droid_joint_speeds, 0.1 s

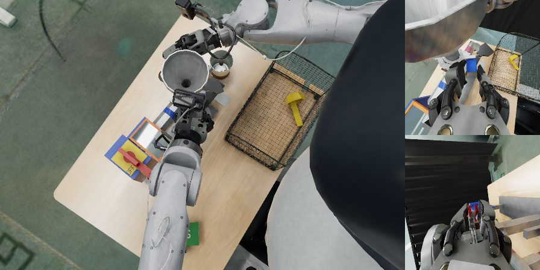R joints -65 -44 55 -82 40 -4 31, 503 -169 285, 62 75 -24, -15 -19 -97, 21. L joints 45 -60 -16 -100 48 -4 -20, 360 -105 288, 30 -83 -47, -94 -34 0, 23. Camera 220 101 1107, 11 -17 -98, -84 -54 0

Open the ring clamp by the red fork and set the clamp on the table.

[0.04, -0.03, -0.01, 0.04, -0.01, 0.01, 0.00, 0.89, 0.00, 0.00, 0.00, 0.00, 0.00, 0.00, 0.00, 1.00]
